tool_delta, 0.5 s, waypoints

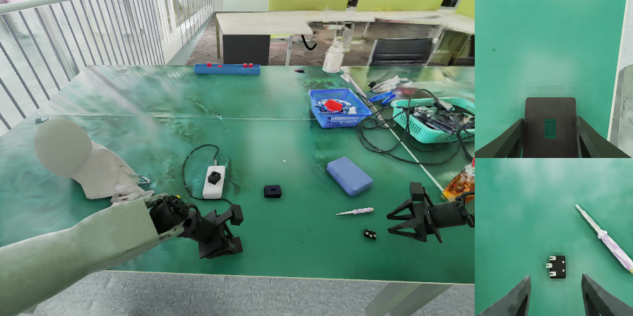R 423 547 376, -70 67 25, 39 5 92, 44. L -18 579 335, 62 78 12, 19 0 -98, 45. Base. Camera 624, 0 64 77, 100 0 0

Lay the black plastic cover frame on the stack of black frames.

R500500500500500500501 L609355569495500506455 B500500501
